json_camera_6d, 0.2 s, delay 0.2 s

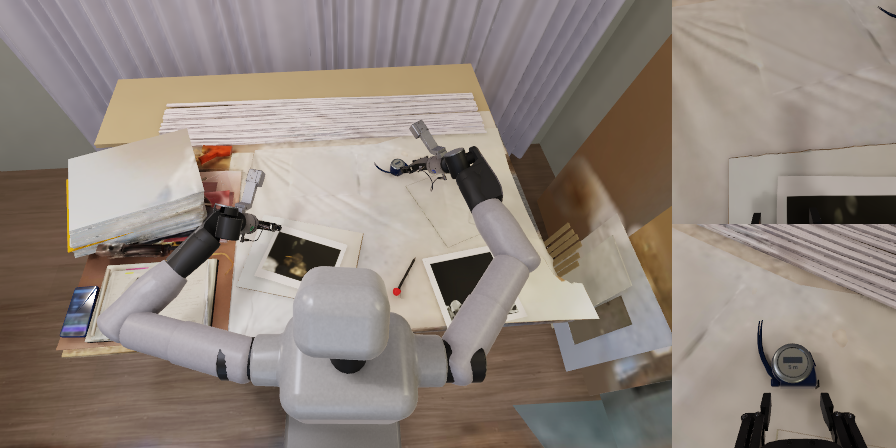R 258 -205 1285, -34 -11 93, 85 -45 26, 47. L -211 6 1171, 25 6 97, 95 18 -25, 47. Camera 1083, -1 -52 -86
{"right": {"position": [0.258, -0.205, 1.285], "rotation": [-0.394, -0.886, -0.245, 0.852, -0.452, 0.264], "gripper": 0.047}, "left": {"position": [-0.211, 0.006, 1.171], "rotation": [0.191, -0.981, 0.011, 0.950, 0.182, -0.254], "gripper": 0.047}}

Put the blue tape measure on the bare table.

{"right": {"position": [0.253, -0.211, 1.293], "rotation": [-0.391, -0.888, -0.242, 0.854, -0.448, 0.263], "gripper": 0.070}, "left": {"position": [-0.211, 0.006, 1.171], "rotation": [0.192, -0.981, 0.011, 0.950, 0.183, -0.254], "gripper": 0.047}}
